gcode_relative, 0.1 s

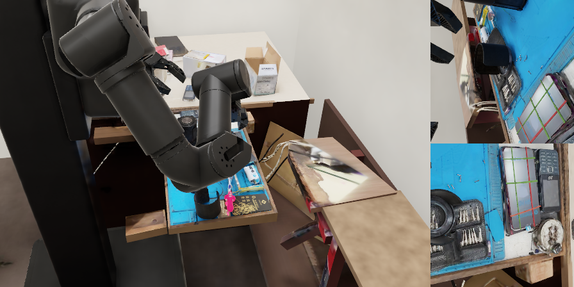R 294 104 114, 4 57 -82, 100 -6 1, 88. L 160 274 176, 69 -52 -50, 60 80 0, 90. Camera 102 -937 836, 12 79 -60, 99 -15 0

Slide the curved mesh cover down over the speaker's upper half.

T1 G91 G1 X0.2 Y5.9 Z-12.4 A0.2 B0.0 C-0.3 S88.1
T2 G91 G1 X0.0 Y0.0 Z0.0 A0.0 B0.0 C0.0 S90.1
